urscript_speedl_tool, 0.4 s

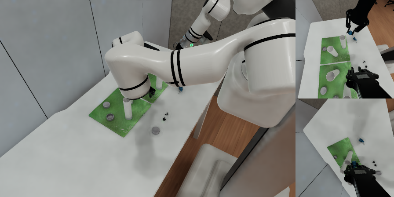R 98 586 752, -44 89 8, 47 30 -83, 19. L 0 627 616, 19 94 30, 78 4 -63, 26. Camera 747, 0 73 68, 100 0 0

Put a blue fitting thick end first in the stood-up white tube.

speedl(in_tool([0.002, -0.006, 0.000, 0.03, -0.10, 1.05]), a=5) # right
rq_move(220) # right
speedl(in_tool([0.006, 0.052, 0.030, -0.15, -0.06, 0.38]), a=5) # left
rq_move(147) # left
